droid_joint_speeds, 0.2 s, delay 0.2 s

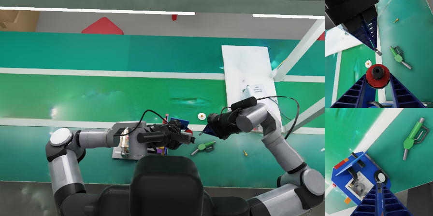R joints -40 -74 25 -108 -96 76 -10, 369 -213 230, 15 40 -90, -67 -63 -39, 8. L joints -65 42 -56 -123 51 56 100, 340 -124 270, 26 -73 -63, -90 6 -44, 41. Camera 30 -11 1227, 41 0 -91, 3 -100 1

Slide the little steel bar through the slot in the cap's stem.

[0.19, -0.25, -0.34, -0.45, -0.07, -0.19, 0.59, 1.00, 0.00, 0.00, 0.00, 0.00, 0.00, 0.00, 0.00, 1.00]
